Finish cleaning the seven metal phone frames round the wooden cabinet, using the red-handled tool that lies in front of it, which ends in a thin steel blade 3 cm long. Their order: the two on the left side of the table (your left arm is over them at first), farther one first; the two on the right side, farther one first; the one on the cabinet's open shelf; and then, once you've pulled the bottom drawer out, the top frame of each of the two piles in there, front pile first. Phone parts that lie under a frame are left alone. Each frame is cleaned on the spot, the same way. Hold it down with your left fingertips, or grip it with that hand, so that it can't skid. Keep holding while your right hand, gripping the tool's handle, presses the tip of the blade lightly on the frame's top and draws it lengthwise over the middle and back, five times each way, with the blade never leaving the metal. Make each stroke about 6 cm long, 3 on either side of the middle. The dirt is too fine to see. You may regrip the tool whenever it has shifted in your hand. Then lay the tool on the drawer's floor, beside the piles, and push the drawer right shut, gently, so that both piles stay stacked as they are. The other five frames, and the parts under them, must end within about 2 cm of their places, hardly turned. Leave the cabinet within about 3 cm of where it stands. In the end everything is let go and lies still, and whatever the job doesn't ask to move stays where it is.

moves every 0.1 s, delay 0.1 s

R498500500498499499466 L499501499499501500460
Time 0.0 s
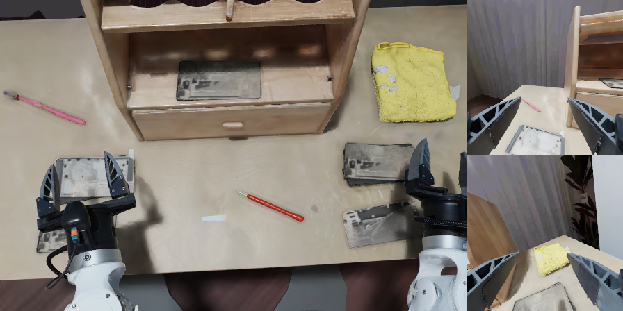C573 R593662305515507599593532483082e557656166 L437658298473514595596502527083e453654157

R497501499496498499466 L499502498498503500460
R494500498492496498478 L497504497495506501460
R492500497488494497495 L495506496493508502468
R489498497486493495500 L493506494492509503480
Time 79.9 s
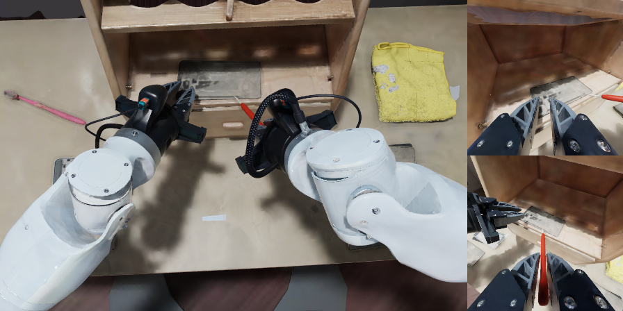C573 R511644308468577555587501550009e599613240 L481654329536545582592499460019e409640216

R491499512499500499491 L500503501
R492500510 L501503501
R494500508499500500491e495487509 L501502501
R495500507499500500491e497483508 L501502500
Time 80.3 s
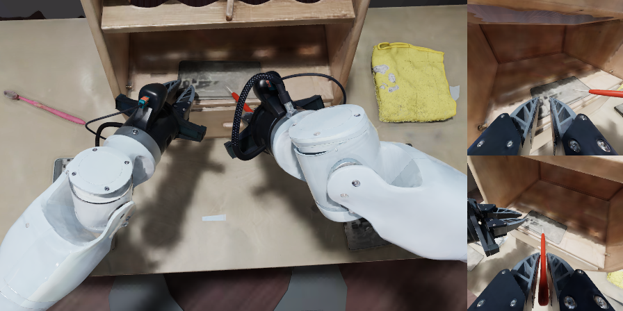C573 R507643312468578554586501550009e595610245 L481654329536545582592500460019e409640217

R498500506 L501502500
R498500506499500499491 L501503500
R495500505 L501503500
R495500506e496488507 Le497495503
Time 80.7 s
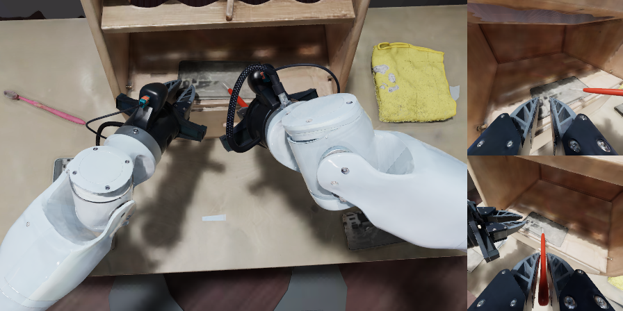C573 R506643314468579553586501551009e594606247 L481654330536545582592500460019e409640217

R496501503e498489505 Le497495503
R500500502
hold
hold
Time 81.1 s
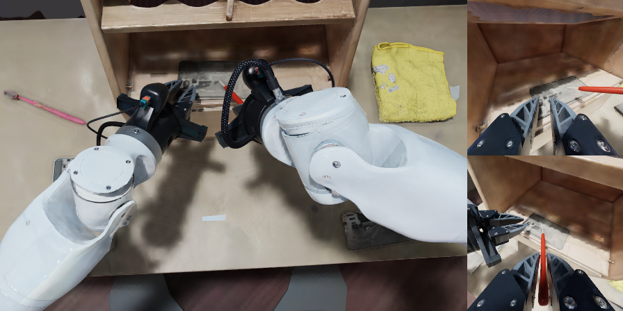C573 R505643315468579552586501551009e593604248 L481654330536545582592500460019e408639218

hold
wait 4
R501502502499499499491 L501503500
R503504503499498499491 L502506500
R503504504499497500491 L503509500500501500500
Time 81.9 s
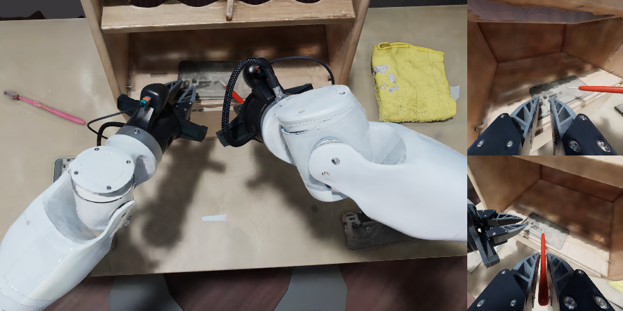C573 R505643315469580552586501551009e593603248 L481655330536545582592500460019e408639218

R504504503e505489499 L504510499500502500500
R505503503499499499491e505486499 L503509499
R506501503 L502507499500502500500
R505502504500498499491 L502507499
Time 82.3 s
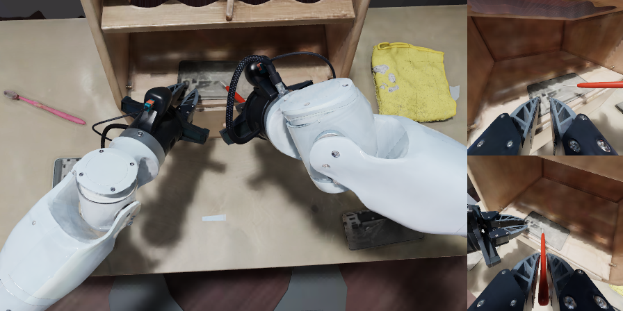C573 R506645316467580550584501554009e594601248 L483658330537545581591500458019e408639218

R505504504499498500491 L501508500
R505504503e504488499 L501506499
R503501501e503485500 L501504499
R503499501 L501504499
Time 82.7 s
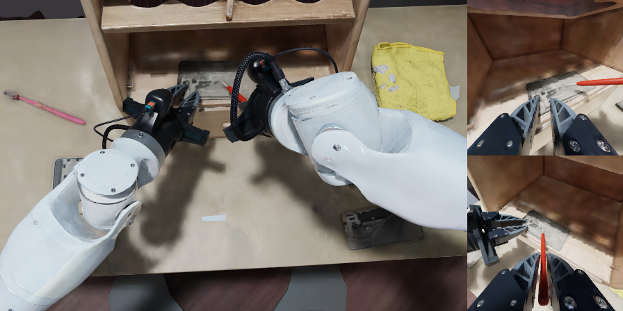C573 R507646317466581548583502556009e595599248 L483660330538545581591500458019e408639217

L501504498
L501504498
L501504498
L501503498
L501503498
L501503498
L501503499
L501503499
L500503499
L500502499
L500502499
L500502499
L500502499
L500502499
L500502499
L500502499
R505503500500500499491 L500502499
R510507499500501498491 L500502499
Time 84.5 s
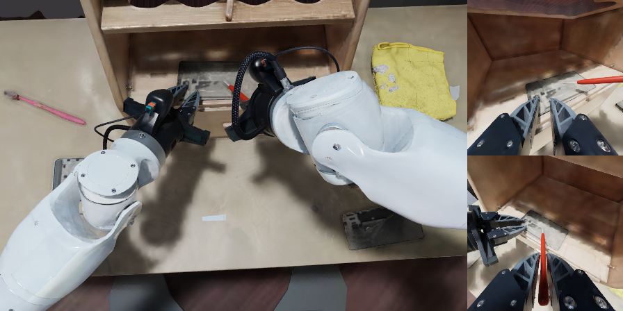C573 R507646318467581548583501556009e596597248 L483660330538544581591500458019e408639217

R513508498500502497491 L500502499
R513506497499502496491 L500502499
R513504497498502496491e502486499 L500502499
R513503498497502496491e502483500 L500502499
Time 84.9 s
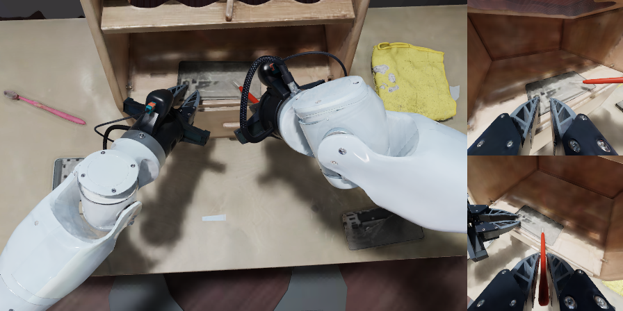C573 R512648317471582549584498554010e597596247 L483660330538544581591500458019e408639217

R499503500498500499491 L500502499
R483503503499497502491 L500502499
R474504502499496504491 L500502499
R474505502499496505491 L500502499
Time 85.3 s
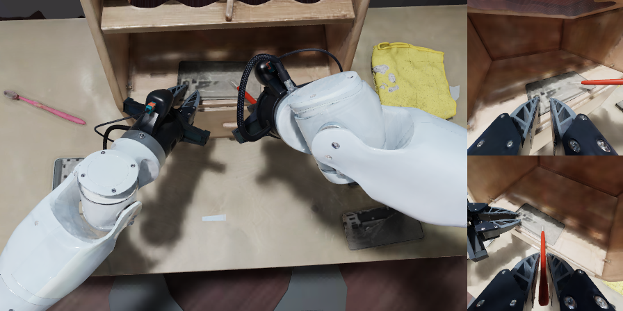C573 R509648317470583547584499555010e595593248 L483660330538544581591500458019e408639217

R474505502499496505491 L500502499
R475505502499496505491e488497509 L500502499
R495502500499499500491e496491503 L500502499
R517500499499503495491 L500502499
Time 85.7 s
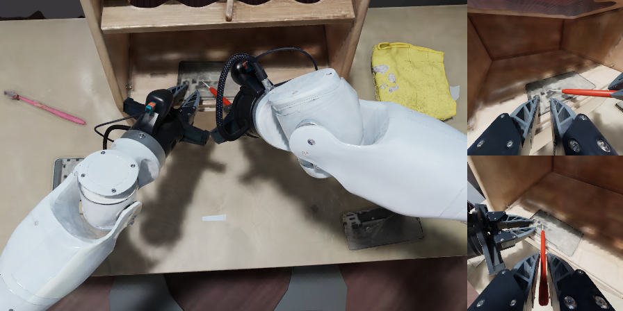C573 R500650317462582544580505559010e592594251 L483660330538544581591500458019e408639217

R526499498499504494491 L500502499
R526499497499504494491 L500502499
R525498497499504494491 L500502499
R525498497499504494491 L500502499
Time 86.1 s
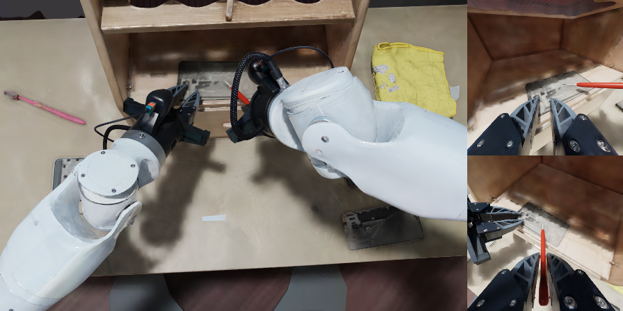C573 R510649317472585544584499555010e594591250 L483660330538544581591500458019e408639217

R505500499499500498491e500489500 L500502499
R485502501499497503491e493492506 L500502499
R476504503499496504491 L500502499
R476504503499497504491 L500502499
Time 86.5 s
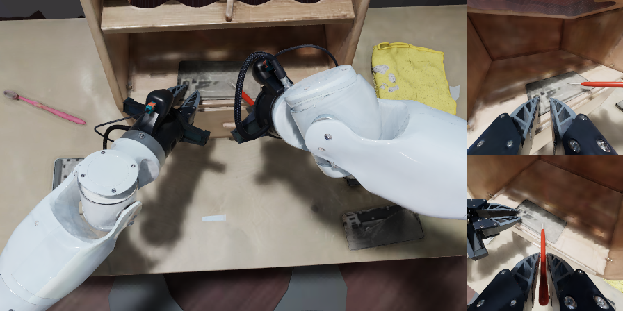C573 R510649317472586543583500555010e594588250 L483660330538544581591500458019e408639217

R474505502499496505491 L500502499
R474505502499496505491 L500502499
R495503501499500500491 L500502499
R515500498499503496491 L500502499
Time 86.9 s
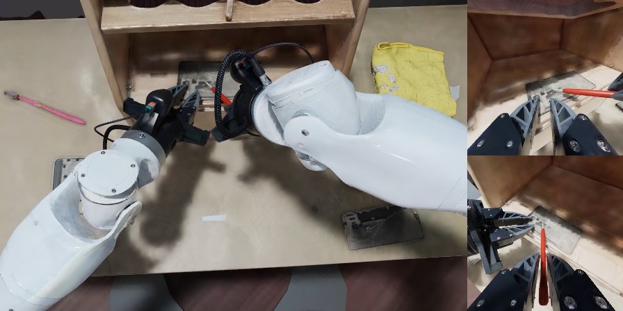C573 R501651317465584541581505559010e590589252 L483660330538544581591500458019e408639217

R525498497499504494491e507485495 L500502499
R526498497499503494491e507484494 L500502499
R527498498499503493491 L500502499
R526498497499504493491 L500502499
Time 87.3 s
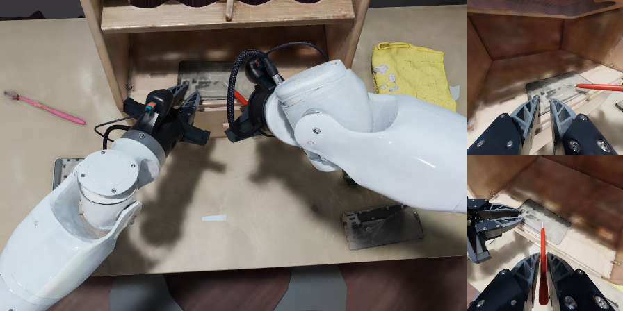C573 R510650316473587541583500555010e592585251 L483660330538544581591500458019e408639217

R505500499499501498491 L500502499
R484502501499498503491 L500502499
R475504502499496505491 L500502499
R474504502499496505491 L500502499
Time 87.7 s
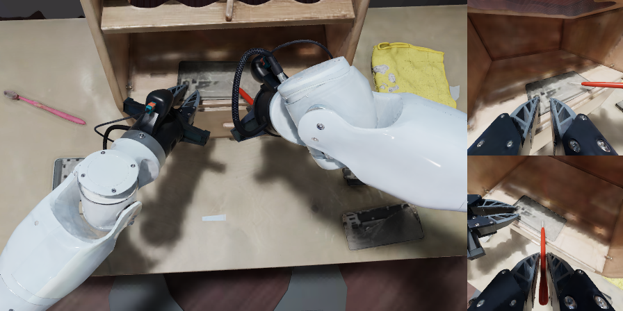C573 R510650316474588540584499555010e592584251 L483660330538544581591500458019e408639217

R475505503499496505491e487498508 L500502499
R474505503499496505491e487497508 L500502499
R497502501499500499491 L500502499
R516500499499503495491 L500502499
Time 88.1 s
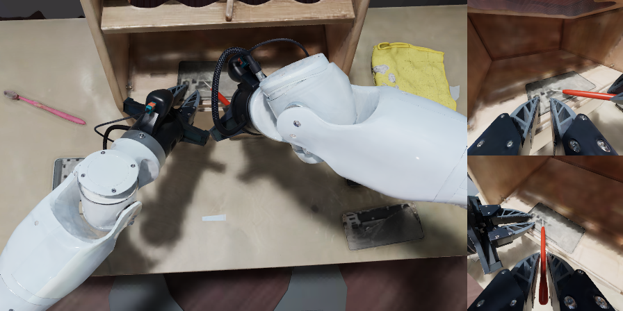C573 R501652317467587537581505559010e588584253 L483660330538544581591500458019e408639217

R525498497499504494491 L500502499
R526498497499504494491 L500502499
R525498497499503493491 L500502499
R525498497499503493491 L500502499
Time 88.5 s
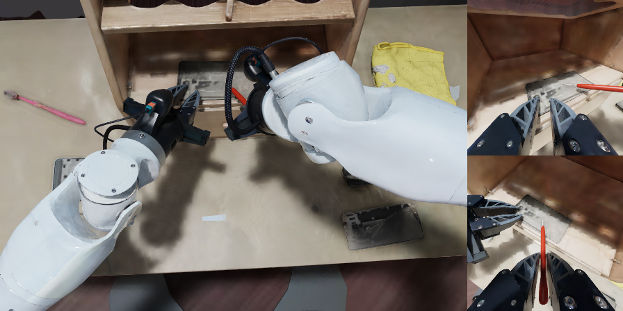C573 R510651316476589538584499555010e590582252 L483660330538544581591500458019e408639217

R505500499499500498491e499490499 L500502499
R485503501499498503491e492493504 L500502499
R476504503499497505491 L500502499
R475504503499496505491 L500502499
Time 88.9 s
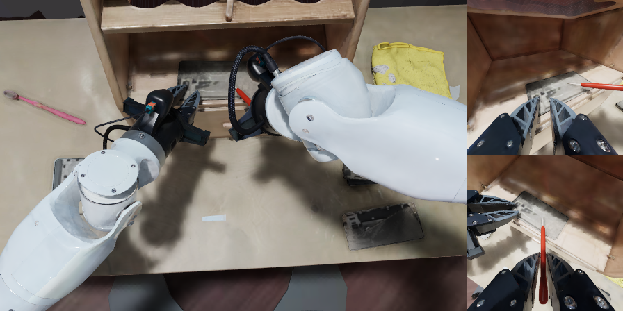C573 R510651316476590536583500555010e589579252 L483660330538544581591500458019e408639217

R475505503499496505491 L500502499
R474505502499496505491 L500502499
R495502500499500500491 L500502499
R515500498499503496491 L500502499
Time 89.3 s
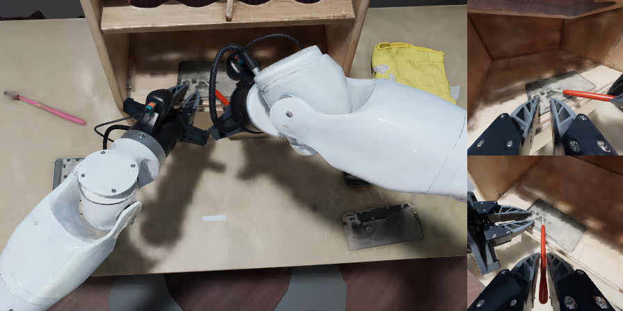C573 R501653317469589534581505559010e586581254 L483660330538544581591500458019e408639217

R525498497499504494491 L500502499
R526498497499504493491e505484494 L500502499
R525498497499503493491e503482495 L500502499
R527497498499503493491 L500502499
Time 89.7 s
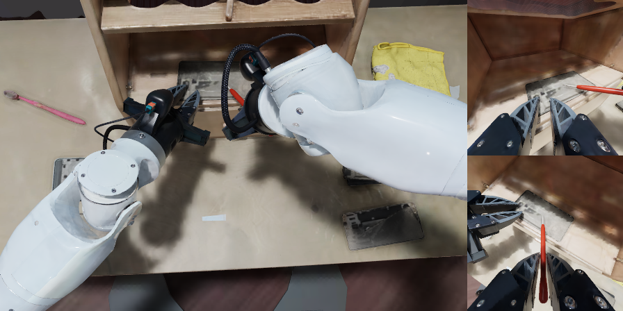C573 R510652316478591534584500555010e587578253 L483660330538544581591500458019e408639217

R507500500499501498491 L500502499
R485502502499498503491 L500502499
R474504502499496505491 L500502499
R474505503500496505491 L500502499
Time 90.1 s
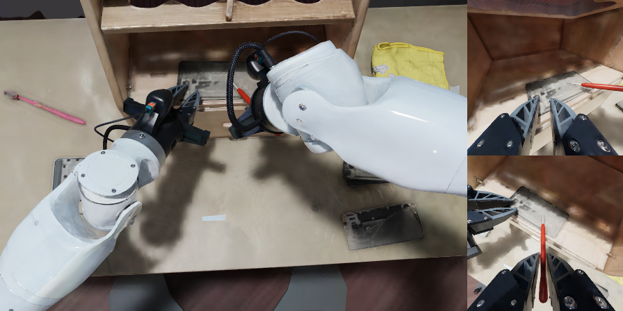C573 R510652316479592533583500555010e587576253 L483660330538544581591500458019e408639217

R474505503500496505491 L500502499
R473505502499497506491e486500507 L500502499
R494502500498500501491e493493502 L500502499
R517500499499502494491 L500502499
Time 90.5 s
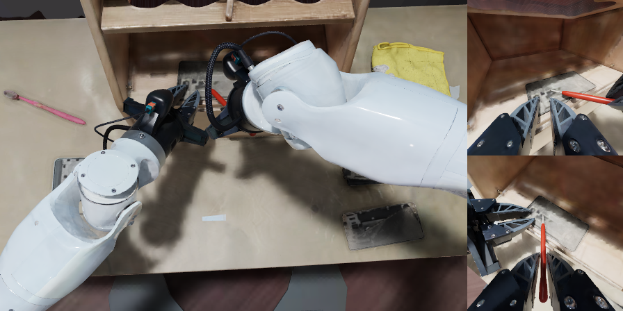C573 R501654316471591531581506559010e583577255 L483660330538544581591500458019e408639217

R527498499499504493491 L500502499
R526498497499504493491 L500502499
R528497497499504493491 L500502499
R527497496499503493491 L500502499
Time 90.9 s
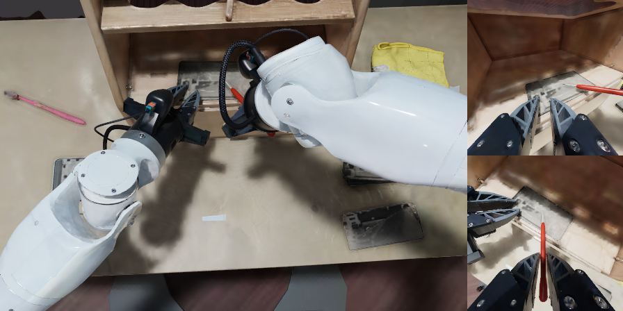C573 R510653316481593531584499555009e584573254 L483660330538544581591500458019e408639217

R519498498499502495491e501487496 L500502499
R506492499e497485497 L500502499
R501486500 L500502499
R500488501 L500502499
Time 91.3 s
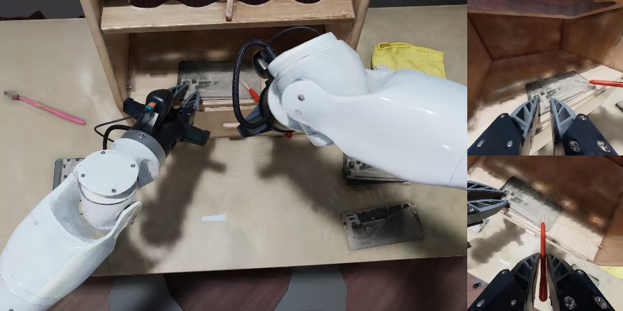C573 R516651315487595530585495553009e585569252 L483660330538544581591500458019e408639217

R500490501 L500495499
R500489501 L500488499
R499491501e496487497 L500486500
R500496501e495487498 L499484503
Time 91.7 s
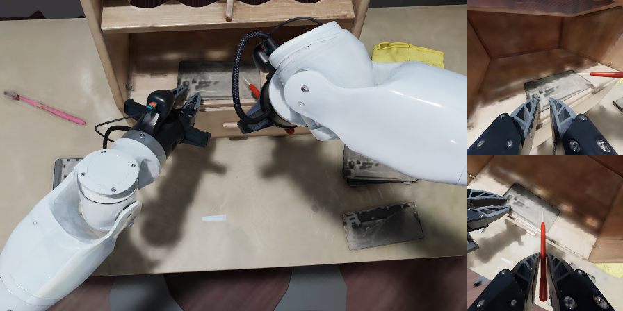C573 R516647315487594530585495553009e585567251 L483660329538547580590499457019e408639217

L498482505
L498483505
L498486505
L498489504
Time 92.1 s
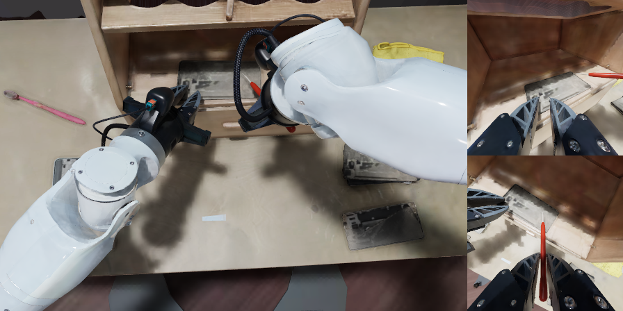C573 R517646315487594530585495553009e584564250 L484657329538547579590499457019e408638218

L498490504
L498490504
L498490504
L499492503
L500495502
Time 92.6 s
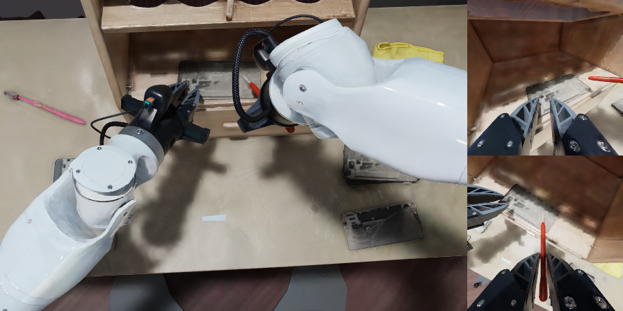C573 R516646315487594530585495553009e584564251 L483656329538546580590500457019e408638218

L500497501
hold
hold
hold
